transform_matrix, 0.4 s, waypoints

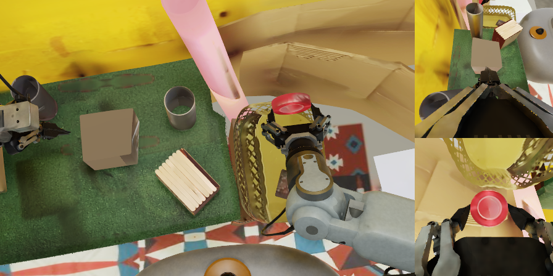R 437 -163 61, 74 -7 -67, 0 99 -11, 77. L 409 276 150, 1 -64 -77, -100 -2 0, 0. Camera 165 37 1111, 21 -2 -98, -10 -100 0
right matrix: -0.670 -0.002 0.743 0.437 -0.080 0.994 -0.070 -0.163 -0.738 -0.106 -0.666 0.061; gripper: 0.077
left matrix: 0.016 -1.000 0.010 0.409 -0.768 -0.018 -0.640 0.276 0.640 0.003 -0.768 0.150; gripper: 0.000

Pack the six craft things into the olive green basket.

right matrix: -0.615 0.019 0.789 0.436 -0.195 0.965 -0.175 -0.159 -0.764 -0.262 -0.589 0.059; gripper: 0.065
left matrix: 0.014 -1.000 0.009 0.409 -0.768 -0.017 -0.640 0.276 0.640 0.002 -0.769 0.150
